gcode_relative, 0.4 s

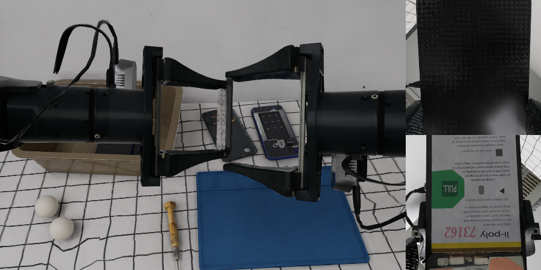R 269 -15 306, 33 90 -28, -72 5 -69, 86. L 292 10 291, 15 -96 -22, 71 -5 70, 69. Camera 17 20 554, 69 1 -72, -1 -100 -2

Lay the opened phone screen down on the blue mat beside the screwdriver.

T1 G91 G1 X0.6 Y0.2 Z0.2 A0.0 B0.0 C0.0 S86.5
T2 G91 G1 X0.0 Y0.0 Z0.0 A0.0 B0.0 C0.0 S28.7
